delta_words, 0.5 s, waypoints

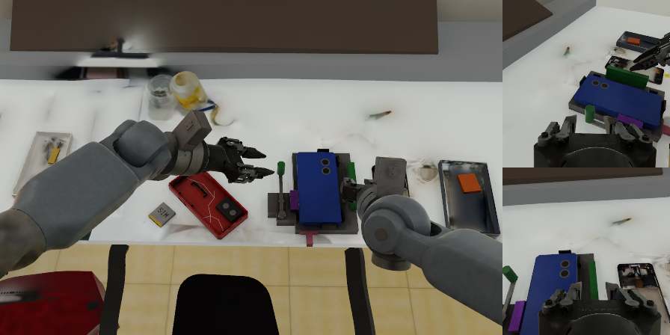R 211 886 540, 0 71 70, 100 5 -5, 35. L 30 879 576, 73 62 30, 39 0 -92, 41. Camera 965, 0 84 54, 100 0 0

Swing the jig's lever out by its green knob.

R down 38 away 34 ccw 3 tipright 3 close 1 L right 30 down 28 away 12 tipaway 0 close 1
